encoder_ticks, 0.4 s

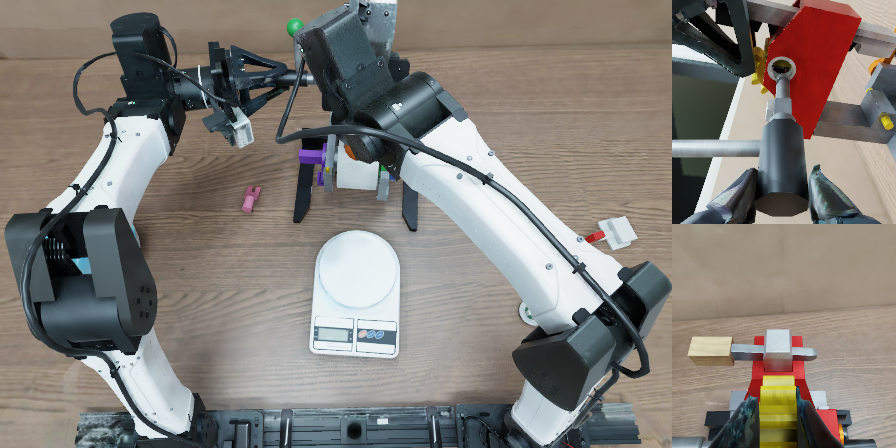R joints 38 111 112 -42 36 27, 473 -20 313, 83 -9 -54, -10 -99 1, 16. L joints 2 118 89 7 82 102, 484 102 279, 16 -98 -6, -18 3 -98, 22. Camera 65 26 792, 35 0 -94, -3 -100 -1
2482,3314,3317,1566,2454,2353,16,2075,3396,3065,2123,2985,3208,22

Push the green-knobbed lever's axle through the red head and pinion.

2482,3319,3321,1562,2450,2357,13,2076,3398,3065,2122,2990,3210,19
